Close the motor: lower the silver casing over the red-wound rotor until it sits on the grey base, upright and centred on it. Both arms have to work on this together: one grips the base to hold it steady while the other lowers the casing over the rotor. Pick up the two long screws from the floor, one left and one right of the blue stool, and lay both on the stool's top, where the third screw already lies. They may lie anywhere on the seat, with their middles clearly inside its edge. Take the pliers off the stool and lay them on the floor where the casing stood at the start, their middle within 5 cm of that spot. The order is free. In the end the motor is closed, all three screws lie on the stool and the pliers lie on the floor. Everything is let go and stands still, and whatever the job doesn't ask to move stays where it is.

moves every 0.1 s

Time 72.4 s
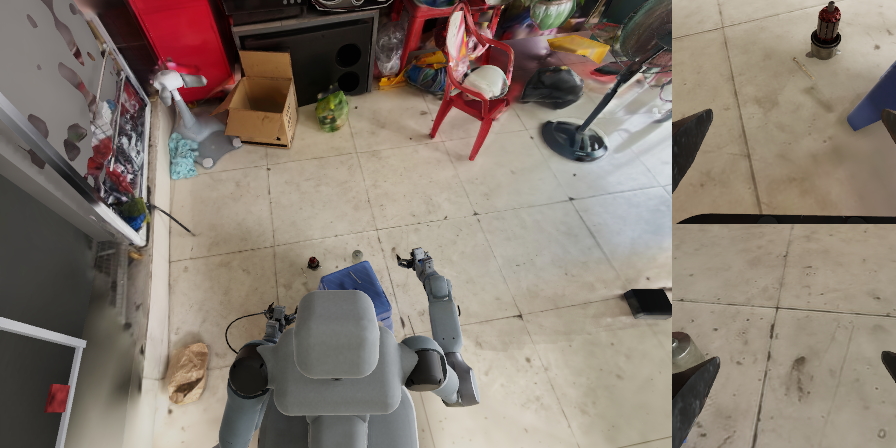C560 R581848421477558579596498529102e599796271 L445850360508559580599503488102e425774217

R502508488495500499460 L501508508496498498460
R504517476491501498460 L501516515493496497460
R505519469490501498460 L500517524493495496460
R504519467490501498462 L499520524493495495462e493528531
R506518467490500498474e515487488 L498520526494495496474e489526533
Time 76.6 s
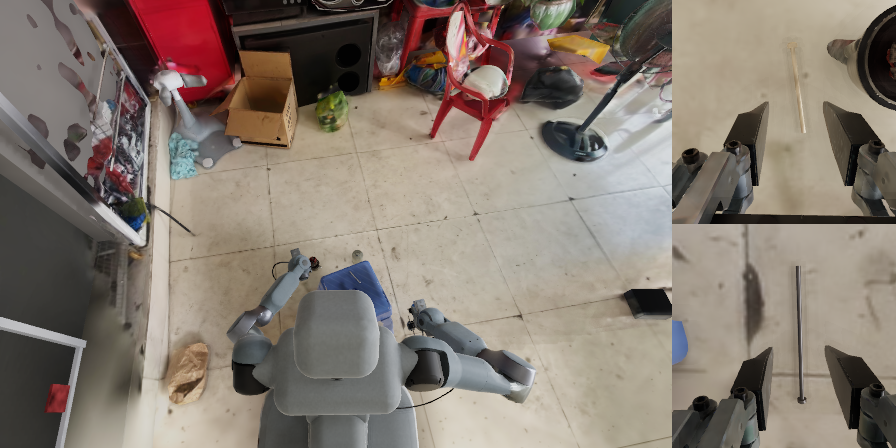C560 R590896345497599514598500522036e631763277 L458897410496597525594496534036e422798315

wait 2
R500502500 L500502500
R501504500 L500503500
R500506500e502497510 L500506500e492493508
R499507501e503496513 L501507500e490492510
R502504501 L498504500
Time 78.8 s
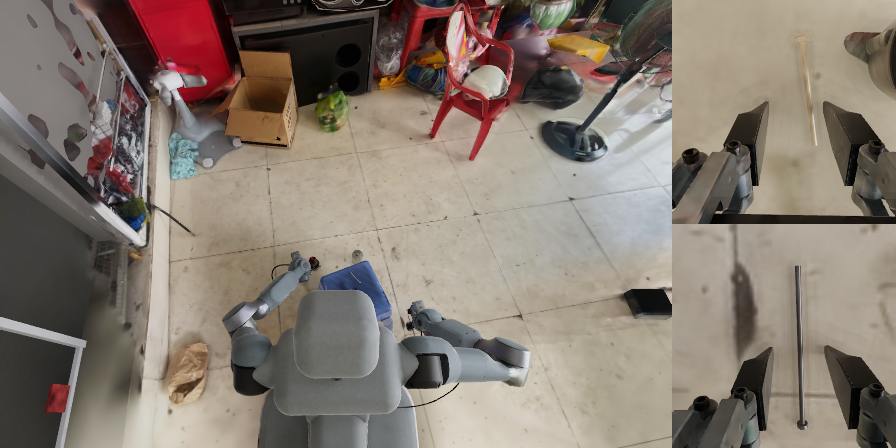C560 R590903345497599514598500522035e632763287 L457904410495597525594496534036e417792322

hold
hold
R499501500500500500465 L501501502500500500465
R499501500500500500465 L501503504500500500465
R501501499500500500476 L501502503500500500476
R501501500500500500495 L501501501500500500495
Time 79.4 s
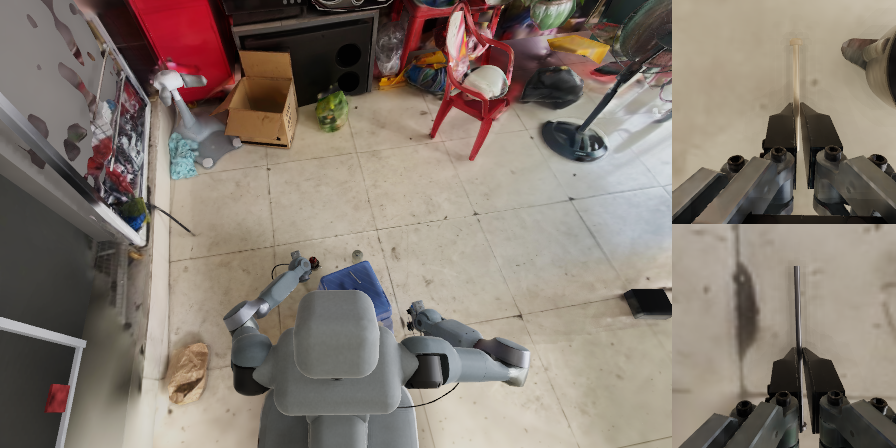C560 R590904345497599514598500522005e632762287 L457904411495597525594496534005e417792323

R500489501500499500500 L501490499499505501500
R500478502500498500500 L501480498498510501500
R498466508501498500496e512474507 L501466500498515501496
R495460513502498499496e511473508 L501459499499518501496e467475510
R494458518502498498496 L503455498500520500496e463470510
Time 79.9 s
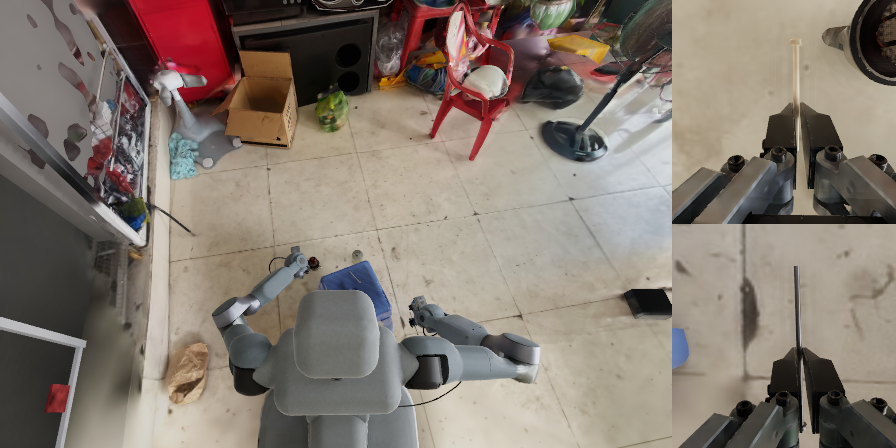C560 R591891348499599514597498524005e636754289 L456891409499598522599498512005e408785325

R491459519502499498496 L502454496500521500496
R492460524503500498496 L505454493500520499496
R492460526503500498496 L505454492501519499496
R492462528504500498496e503488510 L503454491502520499496
R492463530504501497496e502490513 L502454490502521499496e467433520
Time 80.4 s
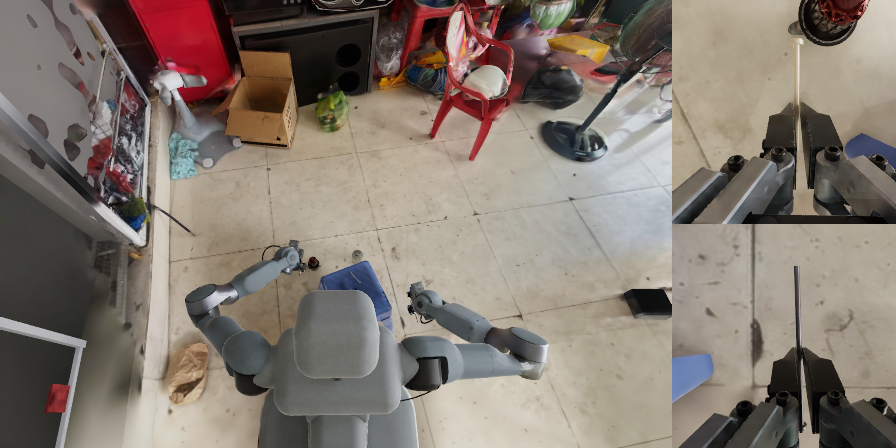C560 R589872359504598517597492523005e638748292 L457869405509597521597496478005e390763330

R493464529504501497496 L501455488503520499496e472433515
R491465531504501497496 L500454488504520499496
R491466531504502497496 L500455486504520499496
R491466533504502497496 L501454485504519498496e482443497
R490467531504501497496 L502454485504519498496e484446492
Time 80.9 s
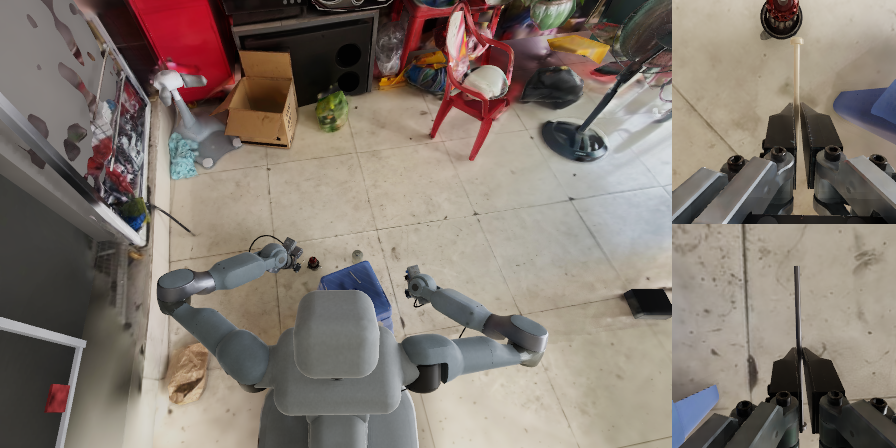C560 R586856373512597522597484518005e637745300 L457847399520596522584495446005e379735332

R490466532504501496496 L500454485505519498496
R488466530504501496496 L502455484506519498496
R488465530504501497496 L504456483506518498496
R486464526503500498496 L507457482505518499496e491465482
R485463525502499498496 L508458483505519500496e493468483
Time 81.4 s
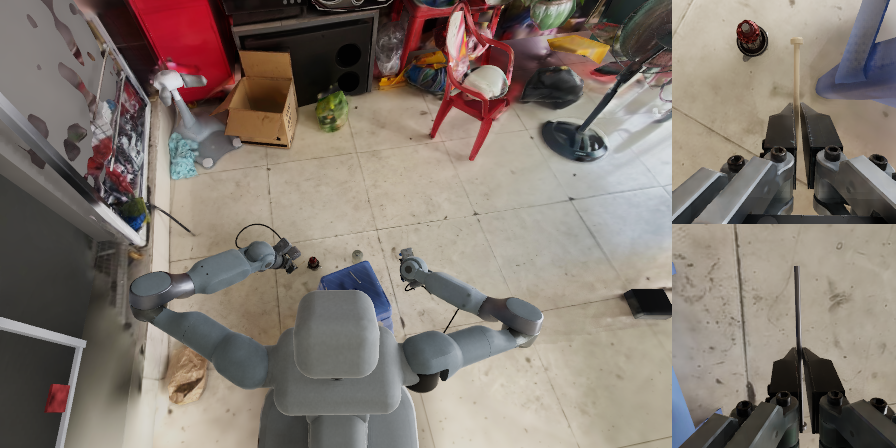C560 R581840386518595525596478515005e635740312 L459825391530593522562498421005e372717323

R481462520502498498496 L510459484506519500496
R480461517502497498496 L512461484505518500496
R476462509500495500496e493472524 L516463483504518501496e501475493
R475462505499494500496 L518465484504519503496e504471499
R474464497499493500496 L522469484503520504496
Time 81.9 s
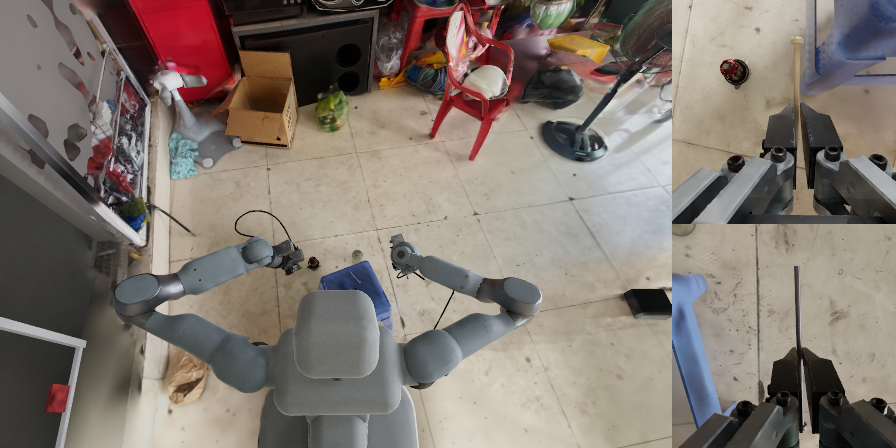C560 R571822390517595525595477521005e632728324 L466807382535592517532505406005e372704319

R472467492498492501496 L526473484502519504496
R473472486497492503496e493458512 L529479486501517505496
R475475484497492503496 L531483487500516506496e530461530
R484483487498494502496 L523489491500512505496e529462524
R482485485498493502496e494469503 L520494492499512506496
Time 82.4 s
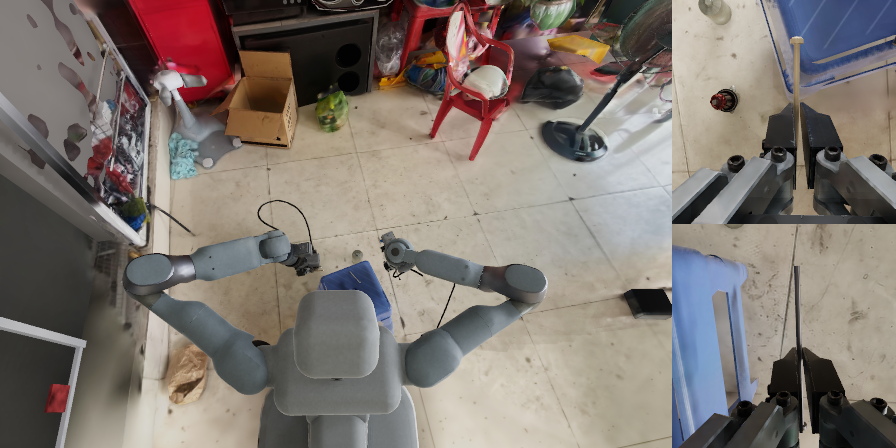C560 R559810384510597522592483534005e629711329 L479799375530595508505507400005e384689330

R479485480497492503496 L525498489497513506496
R482487484498493502496 L524497493498511504496
R483488483497493502496 L522500494498511503496e538472521
R478488477496492504496 L524504493497514504496e547469523
R484489483498493503496 L516503496499512504496
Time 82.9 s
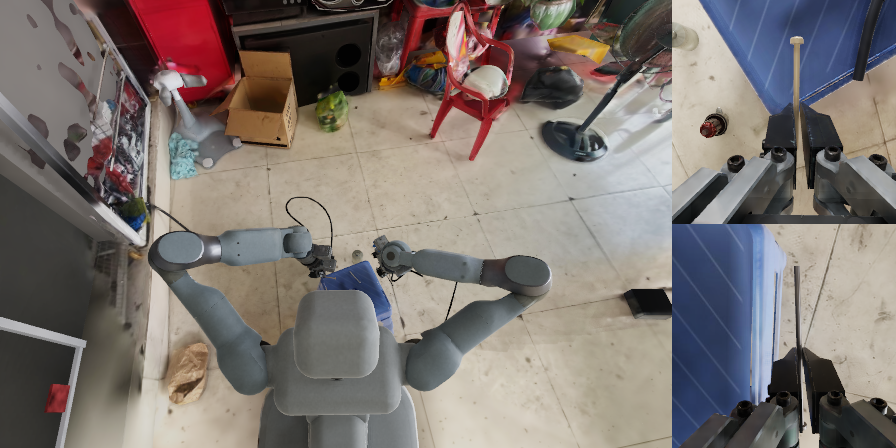C560 R549804374502598517588491546005e625696330 L490799370524597497483502401005e402678341

R483493481498493503496 L514507497499511502496
R478494477497491504496 L517511495498514502496e535489517
R481496480497492503496e487474502 L515511495498512502496e534488514
R486503485499493502496e487482505 L507513499500510501496
R487510487499493502496 L505515499500510500496
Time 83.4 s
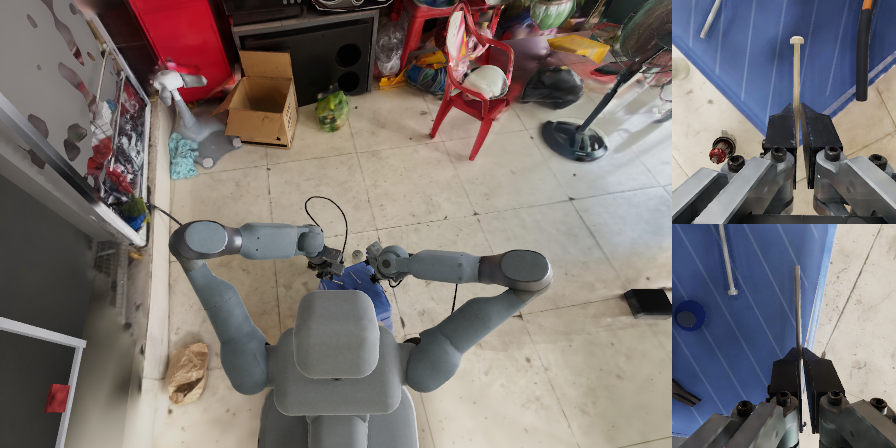C560 R540804367494599514582497557005e620687331 L497804369521597491463500407005e414675347

R488512484498493502496 L506516496499510500496
R489510486498495502496e488491508 L506513497499508500496
R492505491498497501496e485482505 L503507499499504500496
R499506496 L501507499500504499496
R500508499500499500496 L501508500500504499496
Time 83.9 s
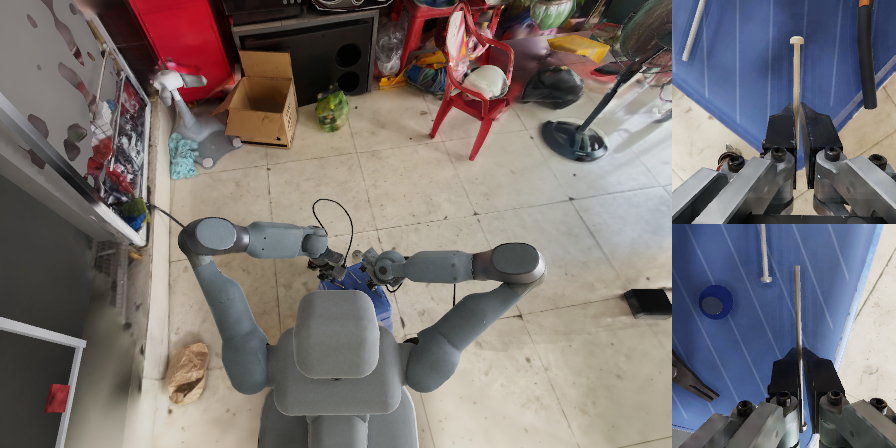C560 R536807363492599512578499563005e615683334 L499809368521597488453499412005e418677351

R499509498e487488505 L500509498500504500496
R498509497499499501496e483482505 L501508499500504500496
R501507500 L501507499500504499496
R501507500 L501508500500503499496
R499507499500499500496e486489505 L501507499500503500496
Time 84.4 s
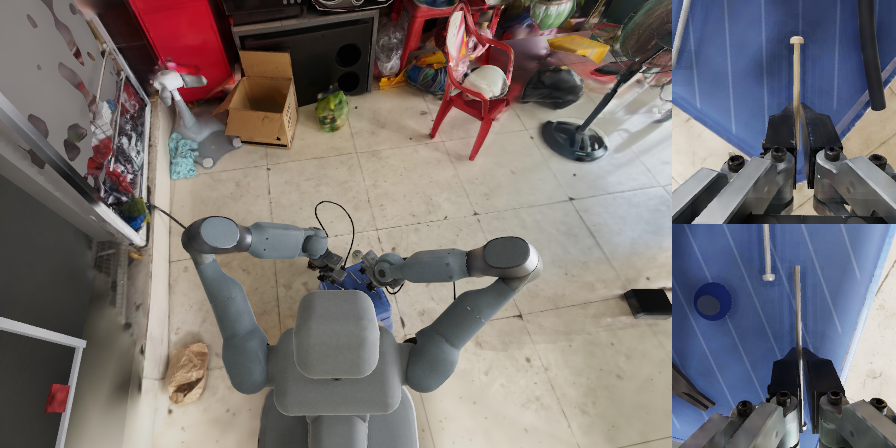C560 R535811362490599511577500564005e611680336 L499812367521597487448500414005e419679352

R499505498e487488504 L501504499
R502501500 L501502500e497504501
Le496504501
hold
hold
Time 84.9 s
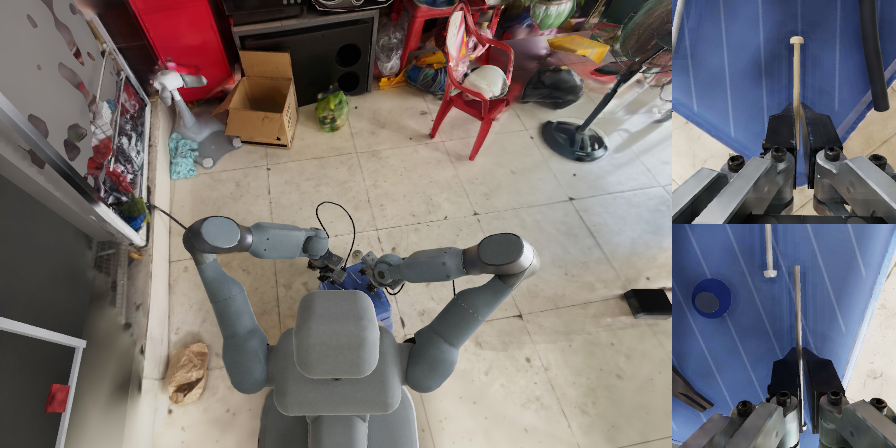C560 R536812362491599511577500564005e608677337 L499813367520597487447500415005e419681353

hold
hold
R500496500500500500540 L500496500500500500540
R500493500500500500540 L500493500500500500540
R499483500500500500540e492478488 L500483500500500499540
R499475499500500501540e490470481 L500474499500500499540
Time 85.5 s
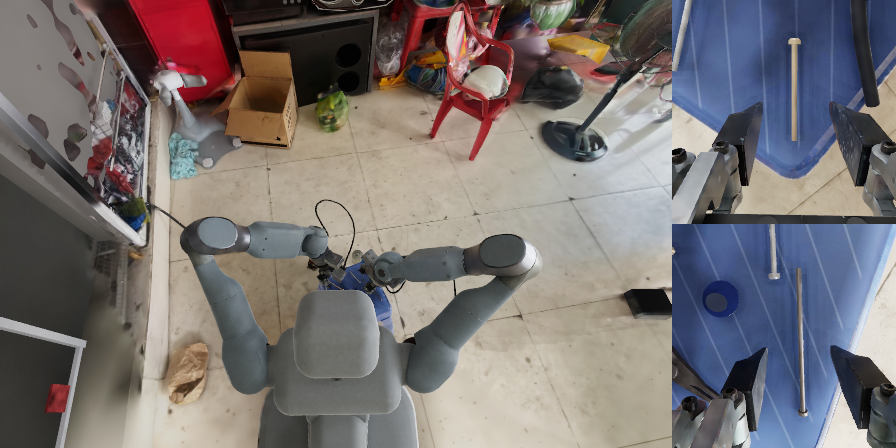C560 R535808362490599510577501564049e607673335 L499809367520597486447499415050e417679351

R500473508502498501540 L498473502503504498540
R499477513502497502531 L496477503506508497531
R493483525504498504516e493485491 L491482505508511497516e479494483
R488487534505500504505e483484499 L487484507509513497505e477496483
R494492527503501501500 L491488504506509497500
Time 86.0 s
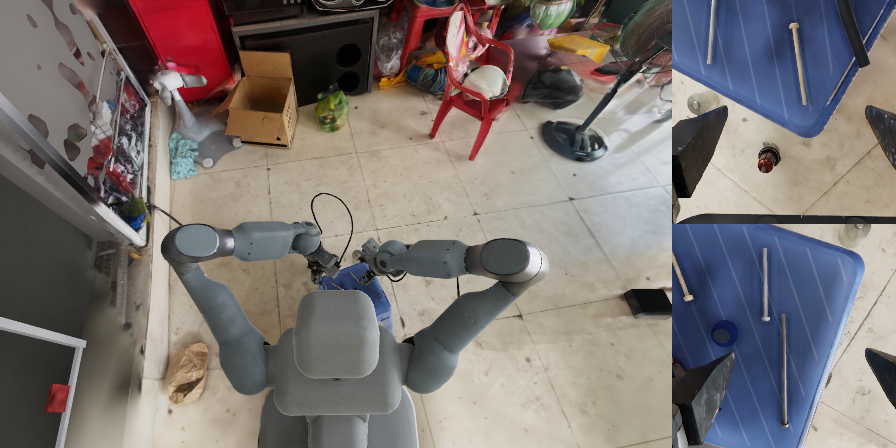C560 R533799370486598515575501567085e603664329 L495799370524597494435511425086e410675344

R491496527503502502500 L489493507505509498500
R487499530504502503500e480493510 L485497511507513498500
R489500524503502503500e477490509 L486498510505509498500
R492502525502502502500 L486501512505509499500
R489502531503503502500 L482505517507513499500
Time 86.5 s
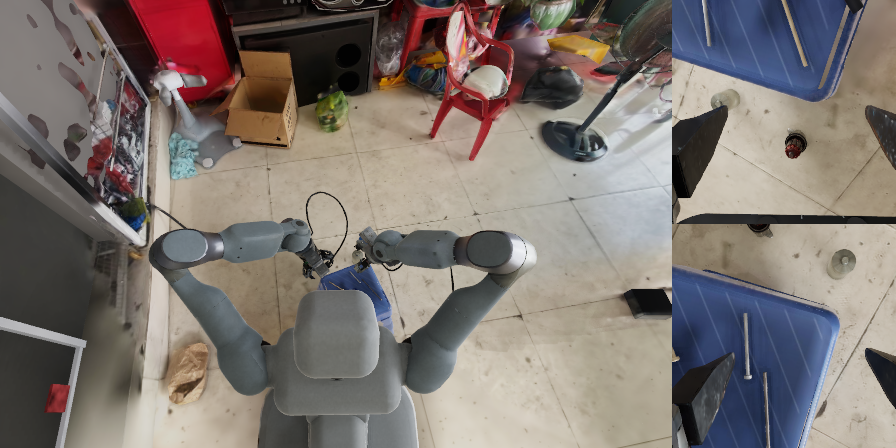C560 R528798385482596521577501564085e595662333 L489798376526596500421521442086e403675340

R489503526503502502500 L485504515505509499500
R489504525502502502500e483501513 L483508516505509499500
R487506529502502502500e481503516 L480513520506513499500e486515499
R491506526502502502500 L482513516504509499500e487515500
R491508523502502502500 L484514516504508499500
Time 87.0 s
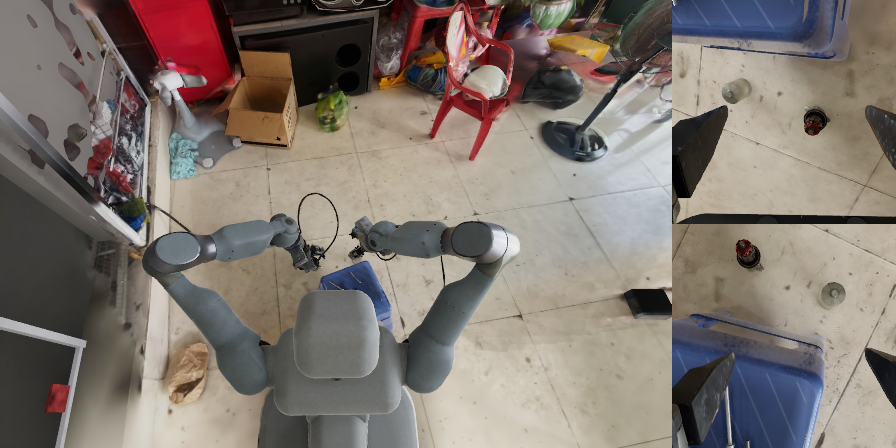C560 R523800398479594526579501561085e589665341 L480802385528596504412527461086e398680339

R490511525502501502500 L482517519505511499500
R491511524502500502500 L480519518504510500500
R492514524 L481521517505510500500
R492517525501499501500e489516518 L482522518506511499500
R493517523502498502500 L483522515504509499500
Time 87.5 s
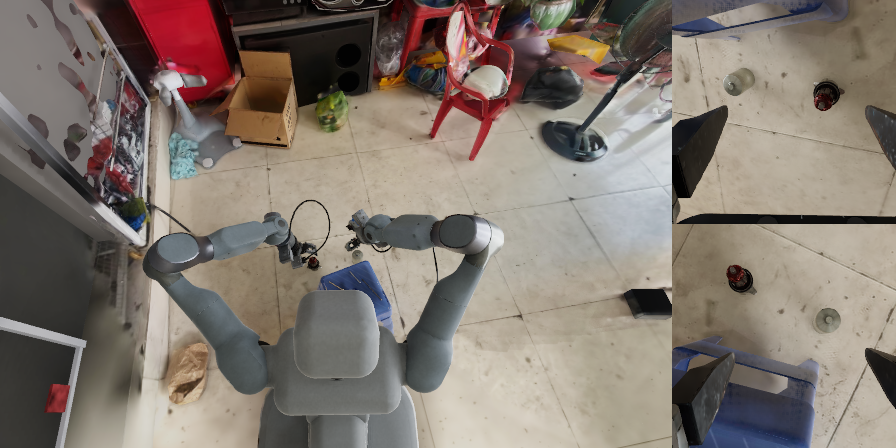C560 R519806411476593529579500562085e585671349 L471812395530595508406531483086e394687340

R496520520501498501500 L484524514506509499500e489522502
R498525520500497501500 L484527515508510499500e487525501
R498524518500497500500 L487525510505508499500
R501526516500496500500 L490526510506508499500
R500528515500495500500 L490530511509510499500
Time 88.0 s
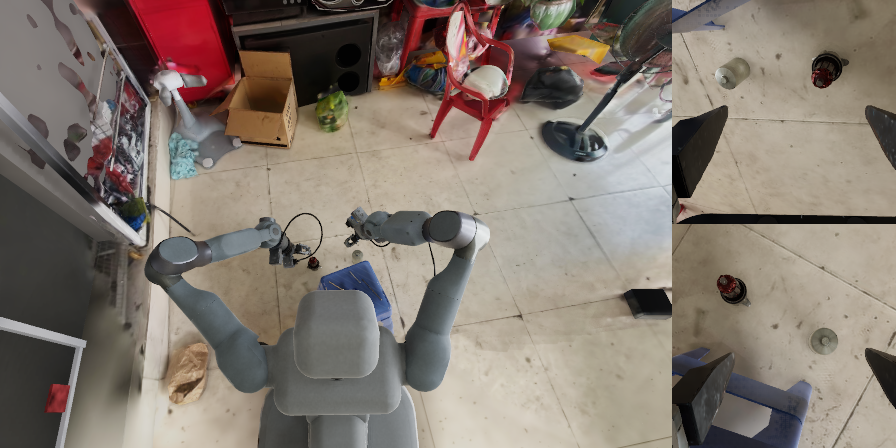C560 R518817420473592529574500567085e582681356 L465824403533593516406533505086e390697341

R504527513499496500500e502526513 L490529506507508499500
R504528511499495500500e504528512 L491530504507506498500
R503530511499494500500 L492533507510507498500
R503528508499495500500 L491533502508507499500
R504528508499495499500 L494534500508506499500e494526500
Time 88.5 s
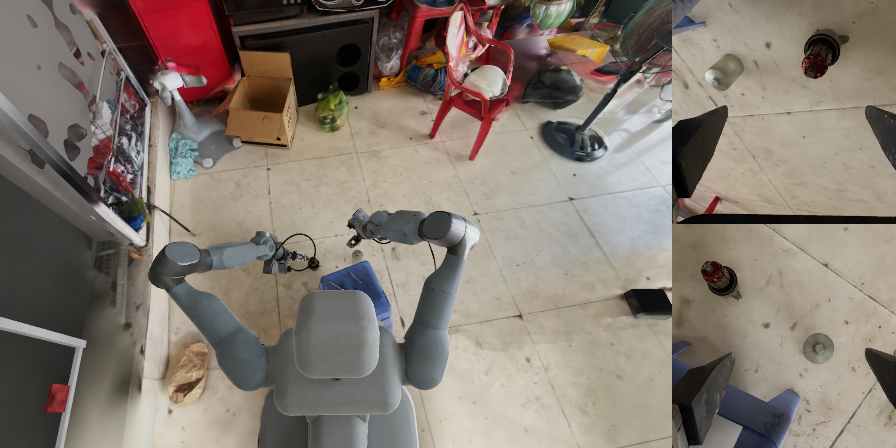C560 R519828425471592526567501574085e582691361 L461837406538589525408533521086e388706342

R506531508499494499500 L495535503511506499500e494529500
R506530507499494499500e504530508 L497535498509505498500
R507531506500495499500e506532507 L498535497509505499500
R503530507499495501500 L497537499510506499500
R502529505499495501500 L498536496509506499500
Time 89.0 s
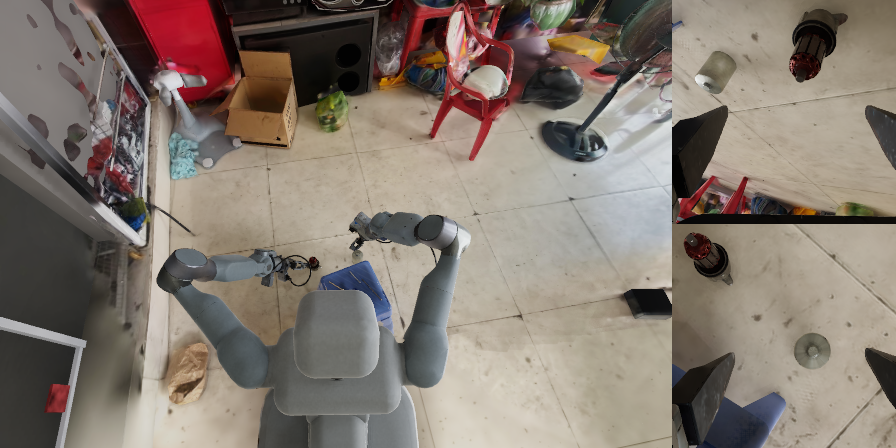C560 R522844429469593521558501582085e581706366 L460855408544581539413529539086e388721344

R504530507500495500500 L497536498510505500500
R505533505500494500500e499533505 L499538500511506500500
R505531504499495499500e502533503 L500536498509506500500
R504531505499496501500 L498536499509505501500e508535502
R502532506500496501500 L500536503512506502500e511539501
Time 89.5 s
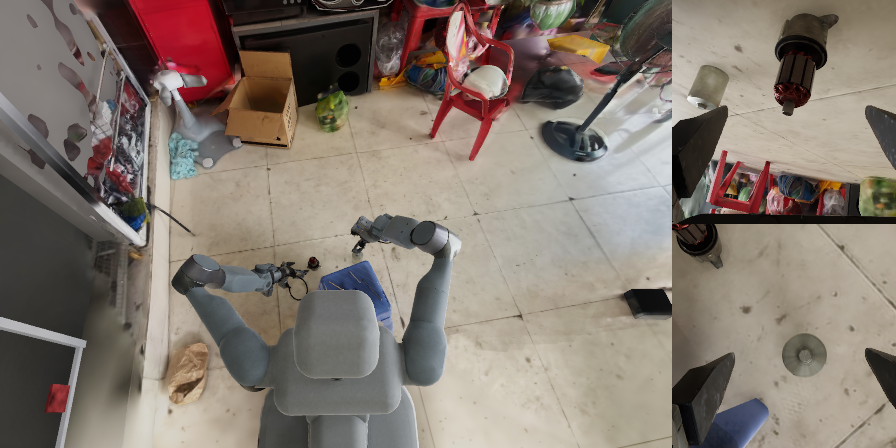C560 R524858432467593518549501587085e579720368 L460871410549571550418520553086e392736346

R503529504500497500500 L501532502509505502500
R502528501500497500500 L502529502508504502500
R503526503501497501500e500529498 L503524506510504502500
R503525500500497500500e502529497 L503524502508504502500
R501520500 L501520502506504502500e505526492
